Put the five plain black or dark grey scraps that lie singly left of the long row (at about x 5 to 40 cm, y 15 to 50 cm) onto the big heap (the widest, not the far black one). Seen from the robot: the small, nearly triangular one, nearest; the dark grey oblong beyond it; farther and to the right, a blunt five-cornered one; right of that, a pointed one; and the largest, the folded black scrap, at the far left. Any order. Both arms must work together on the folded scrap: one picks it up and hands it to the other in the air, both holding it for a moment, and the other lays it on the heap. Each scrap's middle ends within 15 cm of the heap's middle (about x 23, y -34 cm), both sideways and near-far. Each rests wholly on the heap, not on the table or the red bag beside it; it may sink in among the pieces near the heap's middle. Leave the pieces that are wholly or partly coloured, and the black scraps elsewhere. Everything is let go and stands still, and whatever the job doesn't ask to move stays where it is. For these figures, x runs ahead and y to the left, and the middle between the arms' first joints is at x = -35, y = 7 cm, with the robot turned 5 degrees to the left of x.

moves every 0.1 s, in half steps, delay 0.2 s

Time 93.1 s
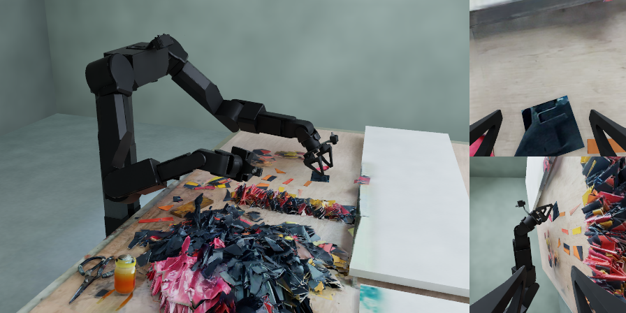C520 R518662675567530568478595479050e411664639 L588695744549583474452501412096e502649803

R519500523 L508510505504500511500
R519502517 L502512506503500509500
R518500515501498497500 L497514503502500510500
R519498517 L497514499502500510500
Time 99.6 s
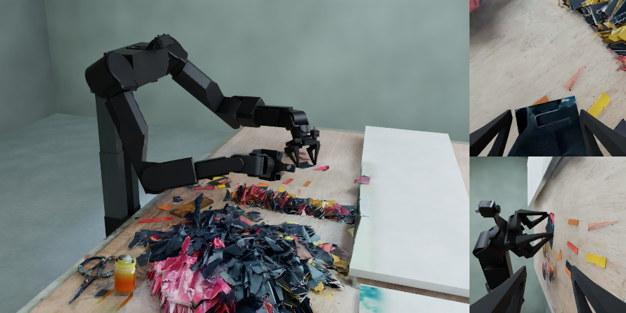C520 R543671701559529575491595471050e438664652 L565683727518585451412493454074e503647808

R518512515 L467468461490536491490
R516514515497498499500 L472466459490536491490
R514514516 L473462454488534491490
R514514514498498501500 L478470457489530493490
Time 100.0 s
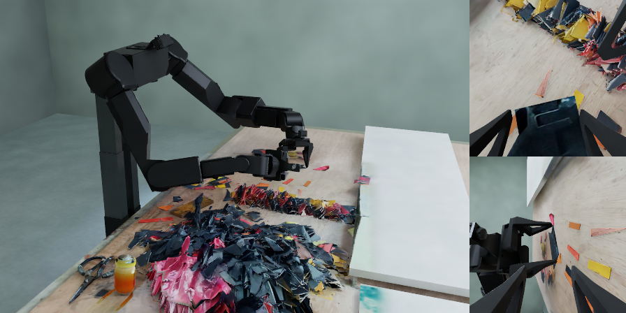C520 R547673704558529576493595469050e442662654 L556681720507581442402494479074e504646807

R512508509 L483478464492522496490
R509508507498498501500 L488480466495518498490
R506508506 L489476470494518496490
R506508506 L491476469494518494490
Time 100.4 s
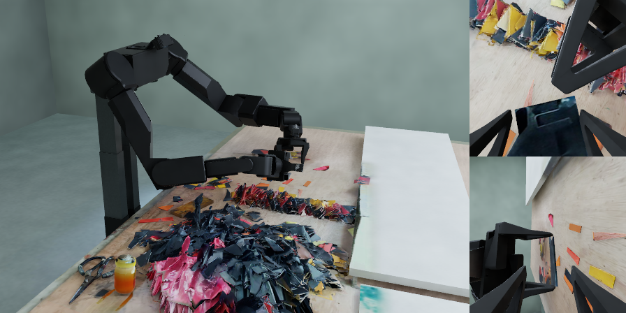C520 R549674707557530576494595468050e445662656 L551679714498578438400496498074e506643804

R505506507 L492478471494514496490
R504504505498498501500 L496482478497510497490
R504504505 L496482478496512495490
R506504504 L498482477496512495490
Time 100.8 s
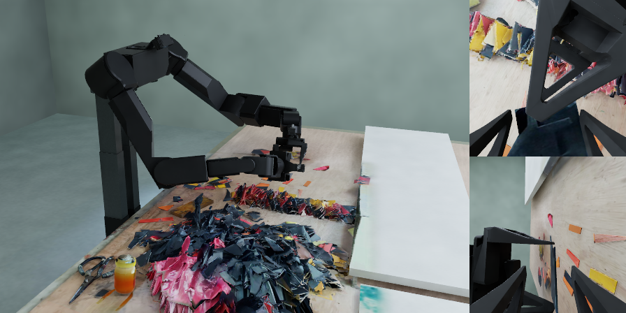C520 R550675708557530577494594467050e446661657 L548678710492576435400496508074e508642802

R504504505 L500482477496510495490
R502506506 L500482477496510495490
R501504502 L503484484499506496490
L506482487
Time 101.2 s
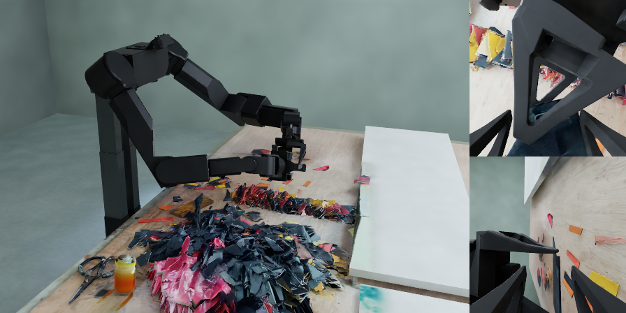C520 R551676709556531577494594467050e447661657 L546677708488574434401497515074e509641800

L505482490
L503482490
L503482490
L503482490
L503484490
L500490494
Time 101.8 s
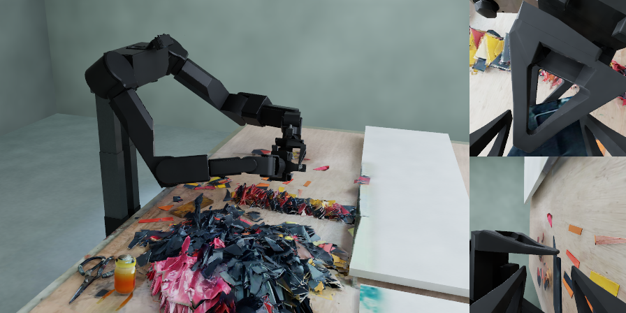C520 R551676709556531577494594467050e447661658 L546677707488575434401498516074e509640799

L499498496
hold
hold
R500500500499500498460
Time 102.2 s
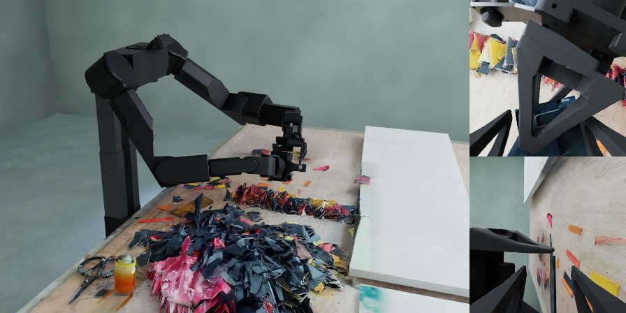C520 R551676709556531577494594467050e447661658 L547676706488574434401499517074e510640798

R500500500499500498460
R499502498500500500464
R499502498500500500484
hold
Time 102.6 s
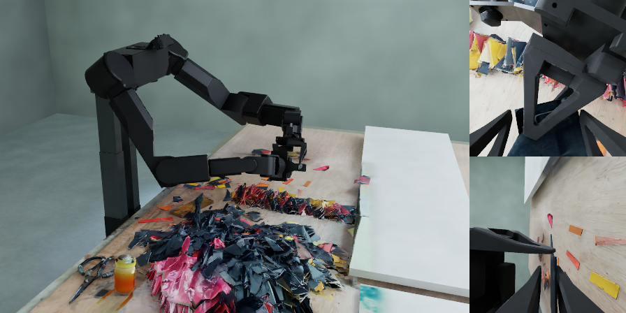C520 R551676709556531577494594466009e447661658 L547676706488574434401499517074e510640798

R500496500
R500496500
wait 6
L500500500500500500518
L500498500500500500518
L500500500500500500517
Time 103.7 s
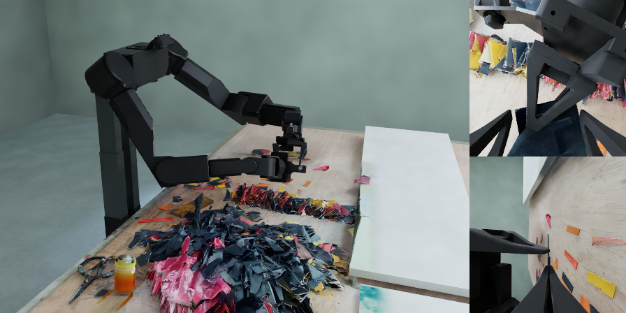C520 R551677709556531576494594466001e447661658 L547675706488574434401499517074e510639798

hold
hold
hold
hold
